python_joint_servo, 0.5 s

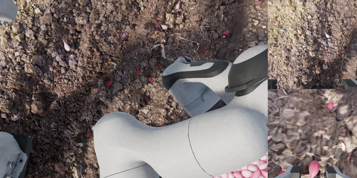R joints -66 50 23 -146 -12 190 47, 349 -382 37, 22 26 -94, -61 -72 -34, 29. L joints -1 -38 0 -160 0 121 45, 326 205 419, -2 0 -100, -1 -100 0, 78. Camera -9 -225 1161, 26 3 -96, 13 -99 0
right.servo_j([-1.151, 0.868, 0.405, -2.544, -0.206, 3.309, 0.820])
right.gripper.move(0.029)
left.servo_j([-0.017, -0.658, 0.003, -2.785, -0.002, 2.107, 0.779])
left.gripper.move(0.078)

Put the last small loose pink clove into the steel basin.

right.servo_j([-1.123, 0.919, 0.381, -2.512, -0.211, 3.331, 0.799])
